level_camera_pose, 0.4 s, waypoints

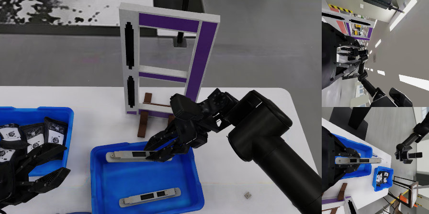R 20 715 331, -71 68 -18, -24 0 97, 20. L -171 586 252, 86 -44 27, 30 0 -95, 49. Camera 918, 5 83 56, 100 -6 0
R505679333429568482476500597020 L457647313586456527530500405049

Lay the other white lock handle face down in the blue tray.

R503705340460591491477500597000 L456647313585456527531500405050
